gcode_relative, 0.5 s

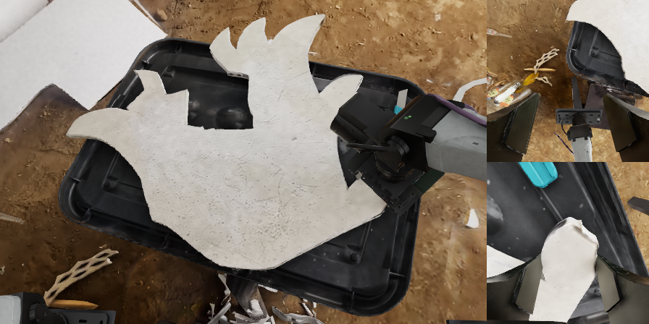R 260 -191 61, 26 -26 -93, -75 -66 -2, 70. L 278 447 302, 47 -1 -88, 0 -100 1, 87. Camera -1 0 709, 44 8 -90, 3 -100 -8

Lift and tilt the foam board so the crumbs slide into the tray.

T1 G91 G1 X1.1 Y0.9 Z1.2 A0.1 B-0.3 C0.0 S29.2
